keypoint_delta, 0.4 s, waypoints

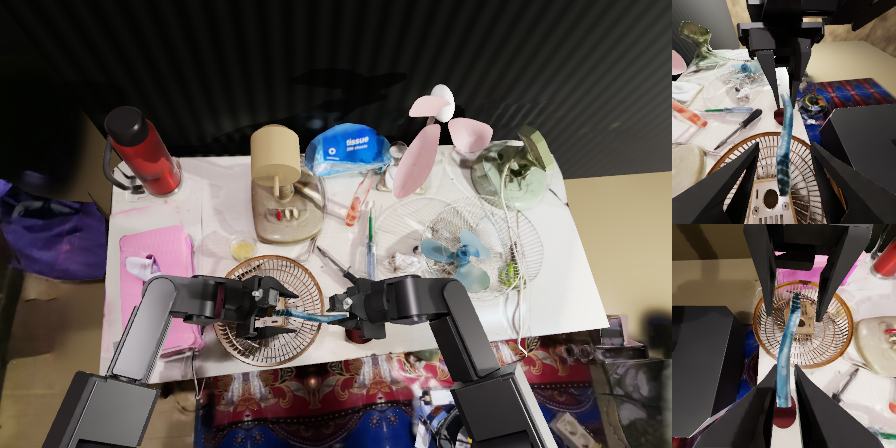R 57 814 130, -71 70 -6, -8 1 100, 19. L -21 808 134, 88 48 -4, -4 -1 -100, 59. Camera 967, 7 93 36, 100 -8 0

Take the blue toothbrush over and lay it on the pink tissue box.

R498498499502502509503502495 L506502502499504500497502509
